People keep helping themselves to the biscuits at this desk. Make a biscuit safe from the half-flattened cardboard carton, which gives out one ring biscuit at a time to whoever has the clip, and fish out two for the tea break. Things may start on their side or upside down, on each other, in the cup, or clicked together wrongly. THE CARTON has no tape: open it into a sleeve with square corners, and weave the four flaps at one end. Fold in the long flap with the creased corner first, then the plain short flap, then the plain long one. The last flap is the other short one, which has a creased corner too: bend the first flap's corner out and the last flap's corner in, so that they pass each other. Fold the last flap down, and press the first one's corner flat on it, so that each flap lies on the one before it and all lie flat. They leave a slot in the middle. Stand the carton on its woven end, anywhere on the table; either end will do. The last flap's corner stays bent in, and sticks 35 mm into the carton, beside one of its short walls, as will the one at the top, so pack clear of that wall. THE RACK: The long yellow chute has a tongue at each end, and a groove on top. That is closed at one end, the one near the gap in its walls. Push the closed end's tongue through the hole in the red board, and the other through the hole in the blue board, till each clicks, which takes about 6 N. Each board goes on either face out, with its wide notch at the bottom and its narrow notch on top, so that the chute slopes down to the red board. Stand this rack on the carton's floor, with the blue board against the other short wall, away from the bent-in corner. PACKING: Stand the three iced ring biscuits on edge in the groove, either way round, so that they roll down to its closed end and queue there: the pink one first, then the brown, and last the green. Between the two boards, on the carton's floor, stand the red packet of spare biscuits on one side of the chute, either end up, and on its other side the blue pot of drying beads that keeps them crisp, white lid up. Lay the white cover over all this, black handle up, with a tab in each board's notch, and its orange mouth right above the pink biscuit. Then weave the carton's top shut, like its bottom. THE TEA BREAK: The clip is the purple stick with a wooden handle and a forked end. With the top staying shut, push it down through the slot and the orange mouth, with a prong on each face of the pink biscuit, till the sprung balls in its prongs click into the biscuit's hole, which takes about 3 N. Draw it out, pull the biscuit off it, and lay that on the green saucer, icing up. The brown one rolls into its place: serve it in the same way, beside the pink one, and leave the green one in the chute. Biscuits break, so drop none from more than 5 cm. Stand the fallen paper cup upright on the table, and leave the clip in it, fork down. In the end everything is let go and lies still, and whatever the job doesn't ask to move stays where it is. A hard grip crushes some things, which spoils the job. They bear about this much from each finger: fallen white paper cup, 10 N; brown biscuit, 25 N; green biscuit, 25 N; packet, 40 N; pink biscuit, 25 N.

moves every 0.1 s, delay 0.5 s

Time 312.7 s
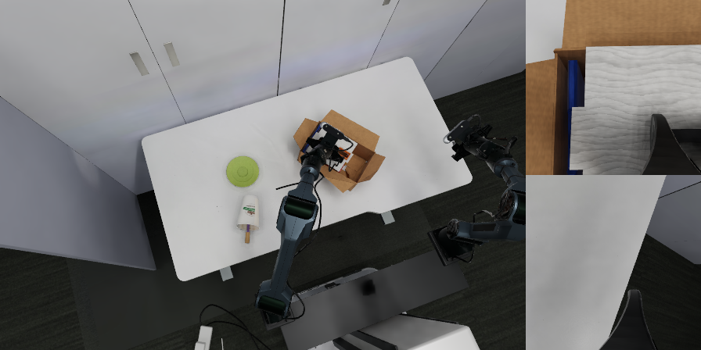C574 R668806372510583554562452562054 L563833375538577551583496444028

L499502499
L499502499
L500502499
L500502499
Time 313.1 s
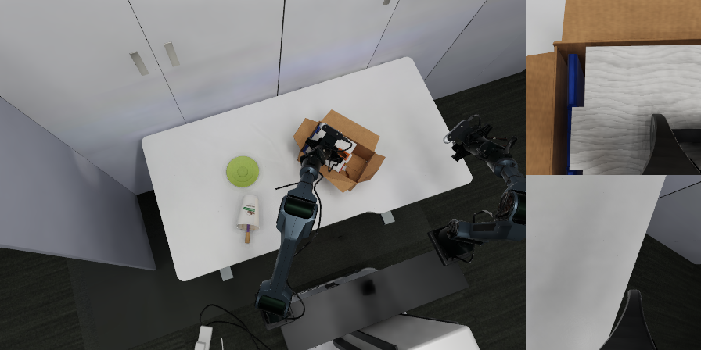C574 R668806372510583554562452562054 L562834374538578550583496444028

L500502499
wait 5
L501498499
L501497500
L501498500
L502496501500501498490
L502495502499501497490
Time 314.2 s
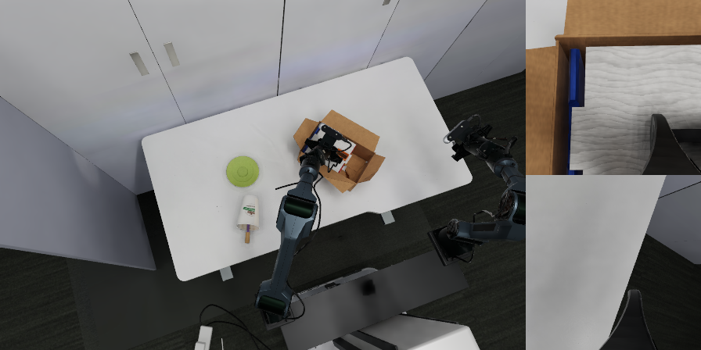C574 R668806372510583554562452562054 L562835374538578550583495445028

L502497502499501497490
L501499503
L501501503
L501503503
L500502504
L499500505
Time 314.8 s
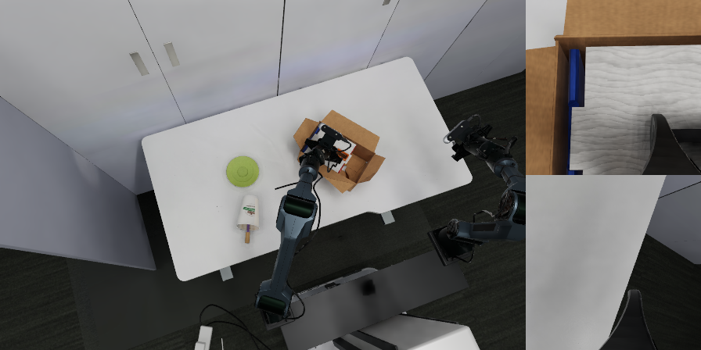C574 R668806372510583554562452562054 L562835374539578549583495444028

L498498505
L497497506
L498498505501498500490
L499499504502499501490
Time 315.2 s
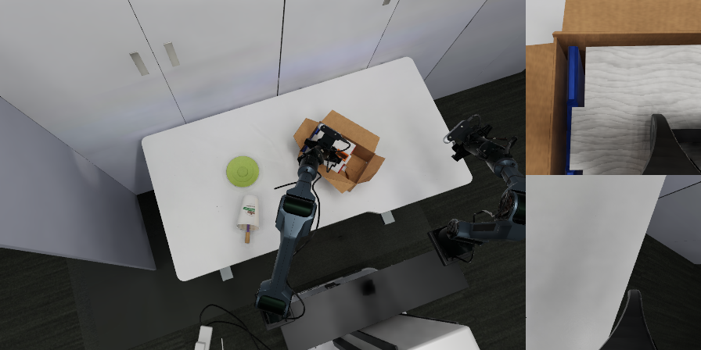C574 R668806372510583554562452562054 L562836374540578549582494443028

L499500504503499502490
L499501504504498503490
L500503504504498504490
L501504503503499503490
